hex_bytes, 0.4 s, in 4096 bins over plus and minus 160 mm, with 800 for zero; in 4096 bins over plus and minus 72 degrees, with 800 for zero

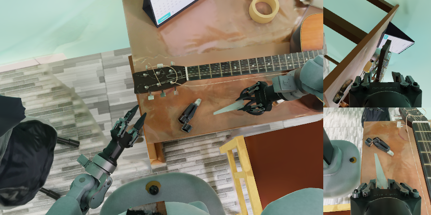R 247 1181 246, -56 83 -8, -14 0 99, 29. L -67 1167 222, 54 5 84, -42 -85 33, 50. Camera 1245, 0 98 20, 100 0 0

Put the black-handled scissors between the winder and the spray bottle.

7657B28EE8347FB7B9FFF8008008008008008007F5
